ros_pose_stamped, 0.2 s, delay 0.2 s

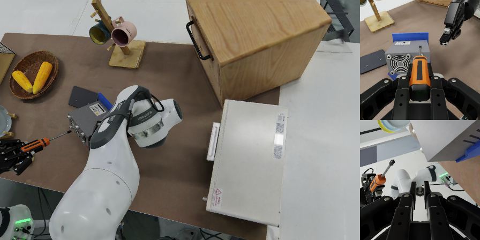R 390 -80 189, -34 90 -26, -14 -32 -93, 14. L 320 60 272, 68 -46 -57, -58 -81 -3, 25. Camera 254 -572 924, 31 24 -92, 20 -96 -18
right_pose: {position: {x: 0.3901, y: -0.0802, z: 0.1889}, orientation: {x: -0.793, y: -0.043, z: 0.184, w: 0.579}}
right_gripper: {position: 0.0143}
left_pose: {position: {x: 0.3202, y: 0.0598, z: 0.2722}, orientation: {x: 0.842, y: -0.278, z: 0.445, w: 0.128}}
left_gripper: {position: 0.0252}

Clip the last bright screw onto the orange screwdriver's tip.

right_pose: {position: {x: 0.4153, y: -0.0458, z: 0.1923}, orientation: {x: -0.750, y: 0.094, z: 0.336, w: 0.562}}
right_gripper: {position: 0.0000}
left_pose: {position: {x: 0.3202, y: 0.0599, z: 0.2721}, orientation: {x: 0.841, y: -0.278, z: 0.445, w: 0.128}}
left_gripper: {position: 0.0000}
